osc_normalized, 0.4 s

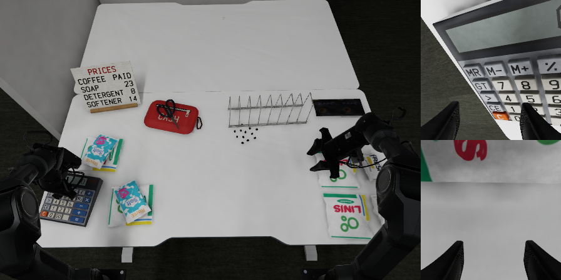R 366 -331 65, 0 38 -93, -100 1 0, 51. L 271 502 71, -9 41 -91, -49 -81 -32, 52. Camera 14 -7 861, 48 2 -88, 0 -100 -2

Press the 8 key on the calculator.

[-0.130, -0.178, 0.097, -0.192, -0.031, 0.113, -0.04, 0.007, 0.012, -0.134, 0.000, 0.000, 0.000, -0.04]
